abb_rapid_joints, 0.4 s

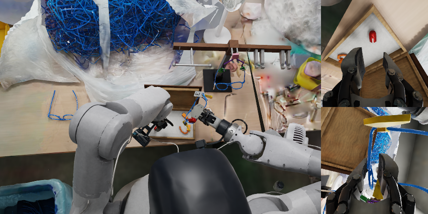R joints -146 25 112 -132 -121 24 16, 385 -73 173, 56 82 -10, -17 23 96, 17. L joints -50 -97 63 -106 110 3 34, 355 73 82, 1 0 -100, 65 76 1, 33. Camera 45 54 1144, 34 0 -94, 2 -100 0
T_ROB_R: MoveAbsJ [-145.7,25.5,111.7,-131.7,-120.9,23.9,16.1], vmax, fine, tool0;
T_ROB_R: g_MoveTo 17.3;
T_ROB_L: MoveAbsJ [-50.1,-96.9,62.8,-106.2,109.6,2.7,33.6], vmax, fine, tool0;
T_ROB_L: g_MoveTo 33.1;

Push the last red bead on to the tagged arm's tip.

T_ROB_R: g_MoveTo 0.0;
T_ROB_L: MoveAbsJ [-43.3,-97.1,62.4,-104.8,111.8,-0.9,30.7], vmax, fine, tool0;
T_ROB_L: g_MoveTo 29.9;
